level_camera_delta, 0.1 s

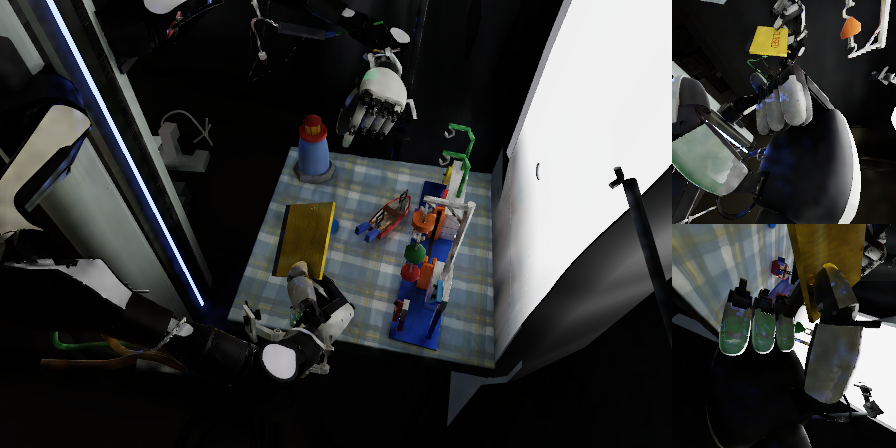R -49 658 408, 7 -31 95, -59 -78 -21, 6, tips 50 93 66, 58 70 74, 27 85 -4, 45 78 -12, 57 81 -32. L 23 618 701, -86 42 -30, 12 -40 -91, 57, tips 35 -114 75, 39 -34 83, 18 -76 6, 34 -76 -8, 48 -75 -21. Camera 815, 0 79 61, 100 0 0

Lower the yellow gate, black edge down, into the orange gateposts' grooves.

R507494496496493491494t500500500i500500500r500500500 L491487465494509491487t500502500i500498500
